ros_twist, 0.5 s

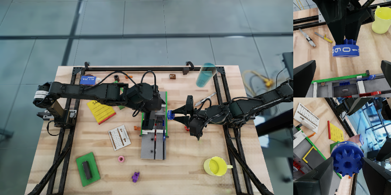R -27 -112 237, 17 92 -36, 52 22 82, 34. L -21 -52 260, -4 -78 -62, -98 14 -11, 80. Camera -262 10 937, 42 0 -91, 0 -100 -1

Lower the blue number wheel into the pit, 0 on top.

right_twist: {linear: {x: 0.000, y: 0.000, z: 0.000}, angular: {x: 0.00, y: 0.00, z: 0.00}}
right_gripper: {position: 0.000}
left_twist: {linear: {x: 0.003, y: -0.018, z: -0.014}, angular: {x: -0.03, y: 0.00, z: -0.01}}
left_gripper: {position: 0.058}
